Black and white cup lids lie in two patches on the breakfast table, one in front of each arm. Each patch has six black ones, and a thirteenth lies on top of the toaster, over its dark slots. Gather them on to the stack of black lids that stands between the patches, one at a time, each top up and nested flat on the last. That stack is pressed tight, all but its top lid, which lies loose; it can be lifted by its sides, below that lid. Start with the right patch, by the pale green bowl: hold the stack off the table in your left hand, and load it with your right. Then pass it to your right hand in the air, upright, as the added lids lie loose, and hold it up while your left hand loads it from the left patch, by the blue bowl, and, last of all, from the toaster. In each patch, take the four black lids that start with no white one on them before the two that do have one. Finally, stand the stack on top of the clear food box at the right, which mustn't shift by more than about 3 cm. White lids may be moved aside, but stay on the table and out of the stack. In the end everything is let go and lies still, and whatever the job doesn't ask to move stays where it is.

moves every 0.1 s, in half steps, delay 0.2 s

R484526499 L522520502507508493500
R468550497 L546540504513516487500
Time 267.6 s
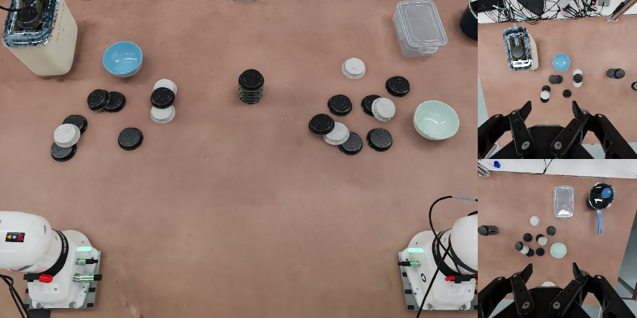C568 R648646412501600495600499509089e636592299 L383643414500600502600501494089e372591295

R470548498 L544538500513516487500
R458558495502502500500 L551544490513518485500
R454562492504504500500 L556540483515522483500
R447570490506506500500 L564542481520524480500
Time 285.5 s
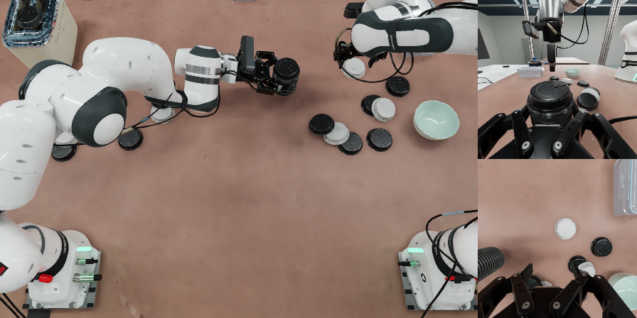C568 R588730422503600500600497501089e621604324 L537734420597523502501501400084e417646343

R552524504500498506500
R564532507500498506500
R548524508498498506500
R551530508497498508500
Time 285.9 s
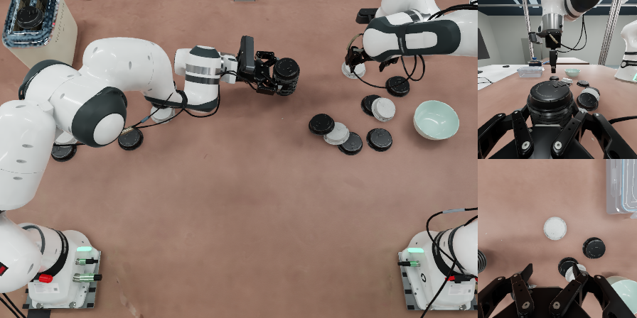C568 R598734421503600501600497501089e623604324 L537734420597523502501501400084e417646343

R553534512499498508500
R563544515500498506500
R549538516
R551542516
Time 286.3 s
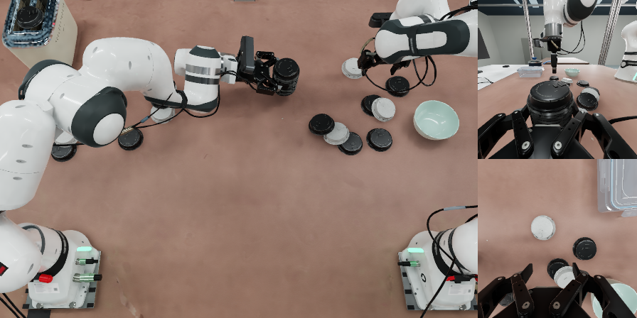C568 R609738421503600500600497501089e626604325 L537734419597523502501501400084e417646343

R553544518500498506500
R559546519500498506500
R549540518500498506500
R543536520
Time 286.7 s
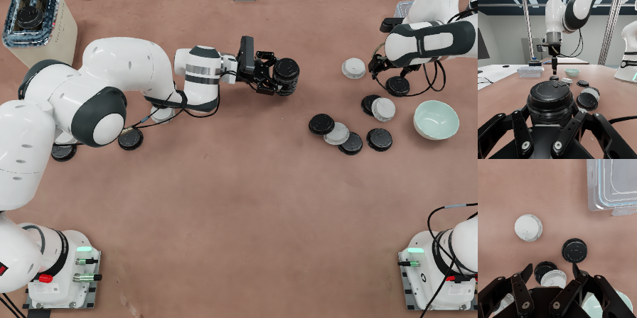C568 R619743421503600500600497501089e629605327 L537734419597523502501501400084e417646343

R535532519
R529528518
R524526520
R520524520
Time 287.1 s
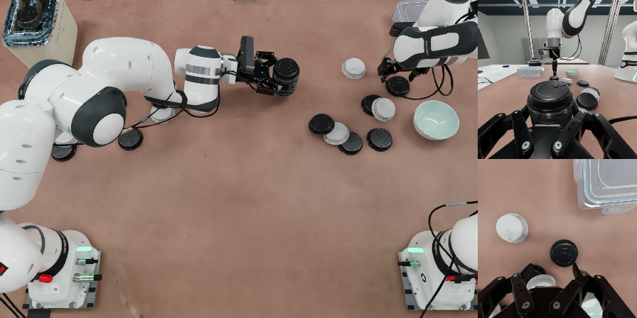C568 R627748421503600500600497501089e631607330 L537734419597523502501501400084e417646343

R514522519
R512520519
R510518519
R510518521
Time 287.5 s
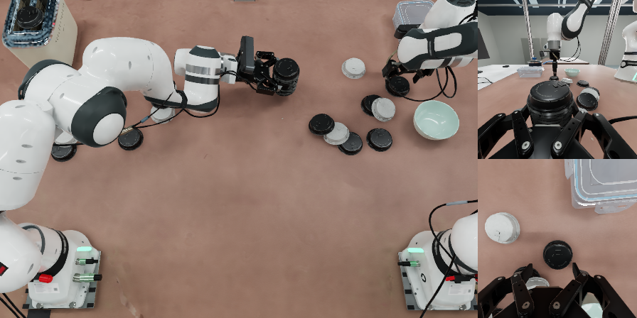C568 R631750421502600500600498501089e632608331 L537734419597523502501501400084e417646343

R510518521
R506516521
R502514520
R496510520
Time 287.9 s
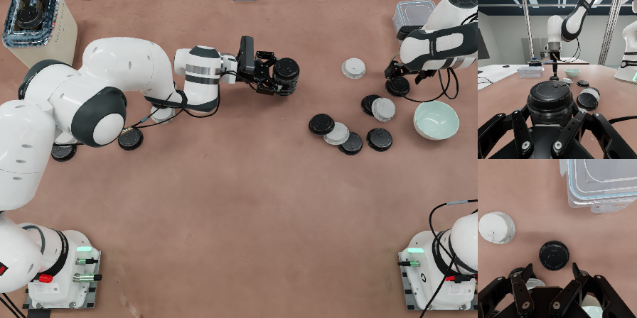C568 R634751421502600500600498501089e633608332 L537734419597523502502501400084e417646343

R494510522
R496508520
R497506518
R499504512
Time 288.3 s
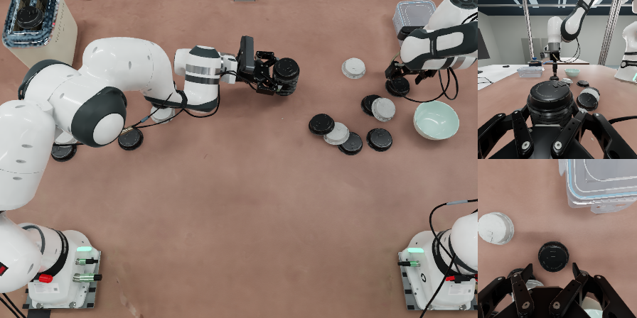C568 R634752422501600500600499501089e633609333 L537734419597523502502501400084e417646343

R500502504
hold
R500496496
R500496494
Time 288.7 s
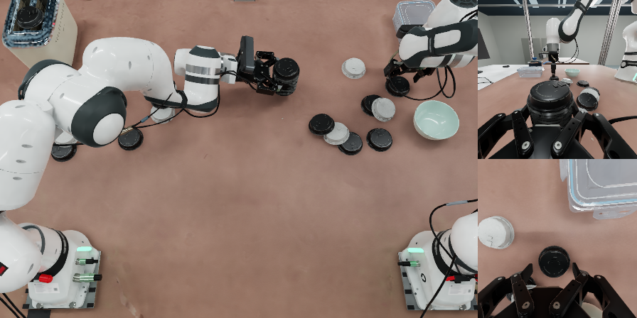C568 R633753424500600500600500502089e633610335 L537734419597523502502501400084e417646343

R500496494
R500496494
R500496494
R500496496
R500494496
R500494498
R500494498
R500506498
R502516498
R502526498
R502536498
R500538498
R500534502
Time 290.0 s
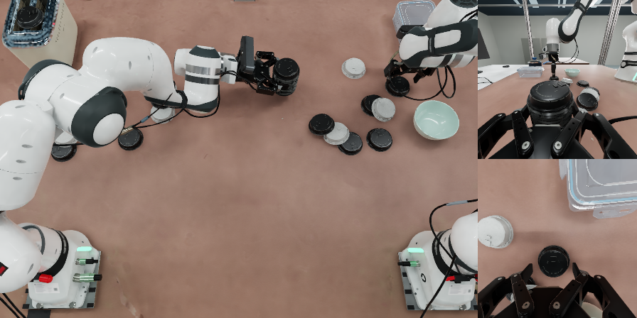C568 R634754424500600499600500502089e633611335 L537734419597523502501501400084e417646343

R500528506
R499520508
R499516508
R499516510
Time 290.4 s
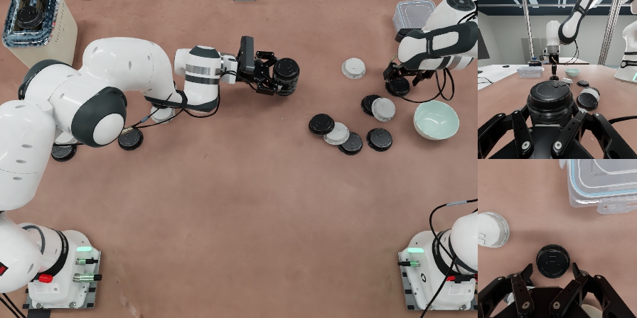C568 R634756423500600498600500502089e633612336 L537734419597523502501501400084e417646343

R499516510
R500516506
R500512504502500500460
R498506502500500500460
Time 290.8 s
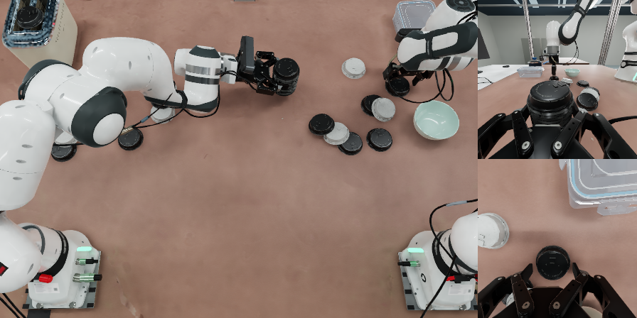C568 R634757423500600499600500502089e633612336 L537734419597523502502501400084e417646343

R498500502500500500460
R498500502500500500460
R498478502500500500460
R498458502500500500460
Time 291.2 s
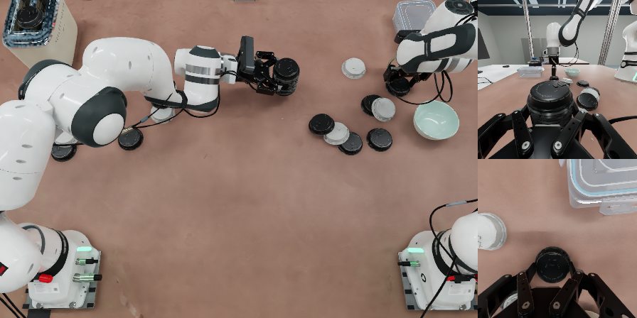C568 R634758424500600500600500502076e633613337 L537734419597523502501501400084e417646343

R492434499
R484416495498502500490
R467404487498504500490
R449400482498506500490
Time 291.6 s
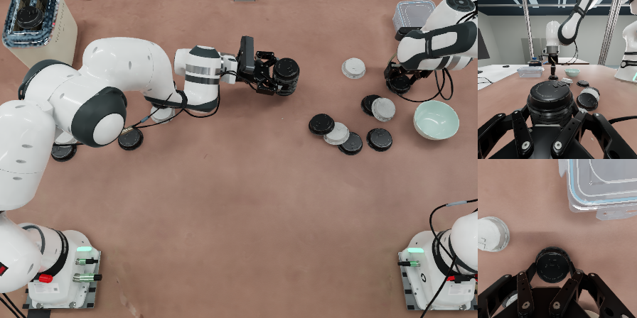C568 R634756425500600501600500502076e633612336 L537734419597523502502501400084e417646343

R430410478498510500490
R416422475496512500490
R420438473496512500490
R418448473496512498490
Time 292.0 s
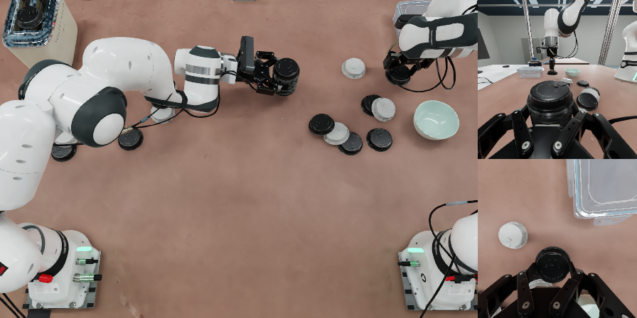C568 R627744426499600501600501501076e632607331 L537734419597523502502501400084e417646343

R418450475498512498490
R416450475498512498490
R438456479498510498490
R438454479496512496490
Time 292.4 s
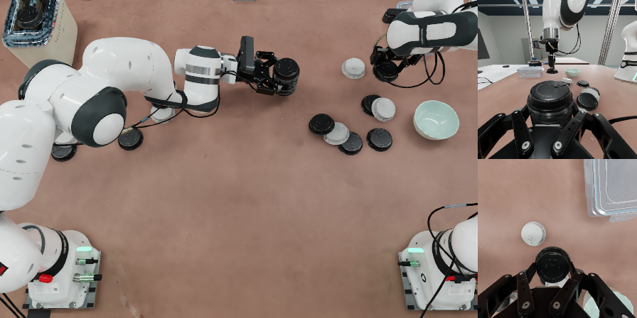C568 R616738425499600501600501498076e628605327 L537734419597523502502501400084e417646343

R435452481496512496490
R425448482496512496490
R441456485498510496490
R439454485498510496490
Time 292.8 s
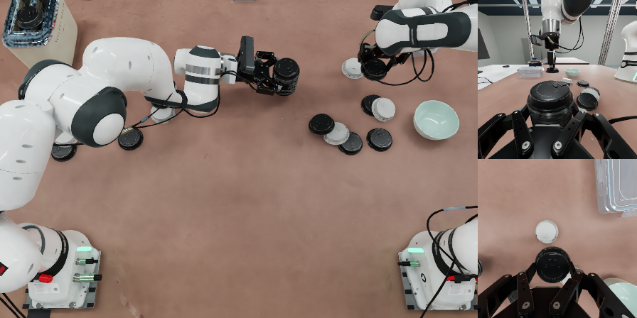C568 R603733424498600500600502495076e625604325 L537734419597523502502501400084e417646343

R437454485499512494490
R427450484499512494490
R443456485499510494490
R441454485499510494490
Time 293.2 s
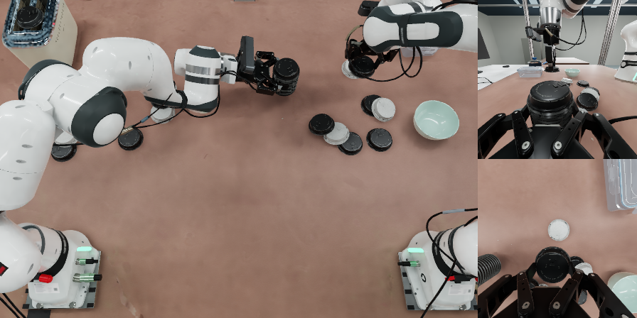C568 R592729423497600500600503492076e623603323 L537734419597523502502501400084e417646343

R441454485499510494490
R433450484499512492490
R449456488499510492490
R443458487501510492490
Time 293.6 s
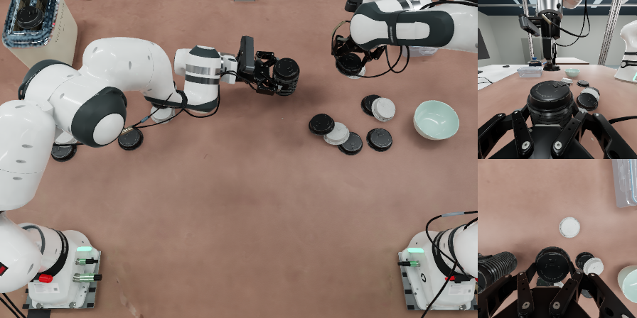C568 R580725422497600500599503489076e620603323 L537734419597523502502501400084e417646343

R441460489501510492490
R433460490501512492490
R451468492501510490490
R446474496501510490490
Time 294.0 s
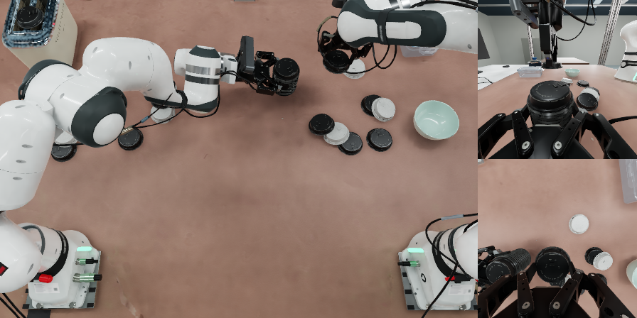C568 R569720421496600500599504486076e617603322 L537734419597523502502501400084e417646343

R440482499499510490490
R434486501499512490490
R424494502501512490490
R417502503501512490490
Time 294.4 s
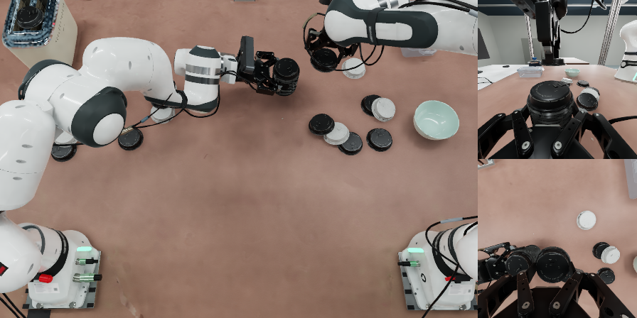C568 R560716419496600500599504483076e615603321 L537734419597523502502501400084e417646343

R421508504501512490490
R443506505501510490490
R455510508501508492490
R465510509501508492490
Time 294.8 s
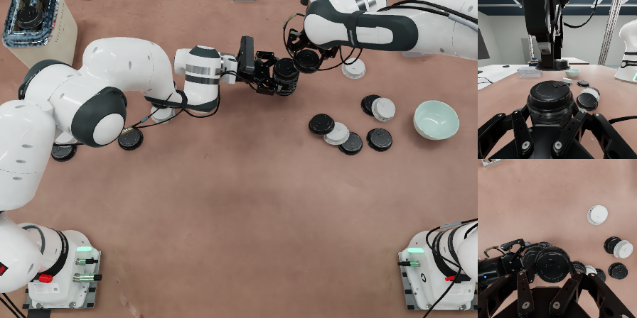C568 R545716418496600499598503480076e610607324 L537734419597523502502501400084e417646343

R471510508501506492490
R473508506501506490490
R478506504503506490490
R484504505503506490490
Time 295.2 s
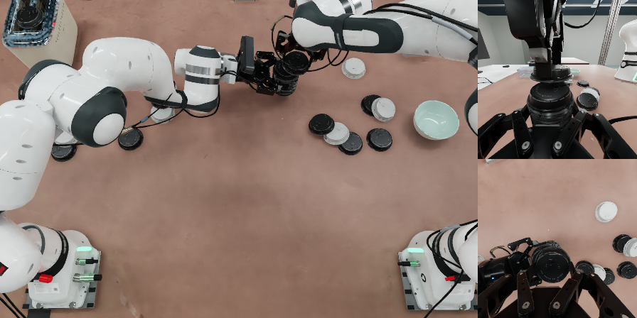C568 R539718418496600499598504479076e606610326 L537734419597523502502501400084e417646343

R488502505503506490490
R490500505503506490490
R490500505503506490490
R490500505503506490490
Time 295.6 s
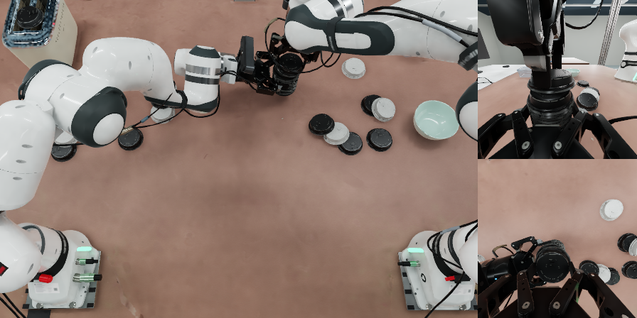C568 R535720418496600499598503478076e604612327 L537734419597523502502501400084e417646343

R496500504503506492490
R502498504503506492490
R506496504503506492490
R508494505503506492490
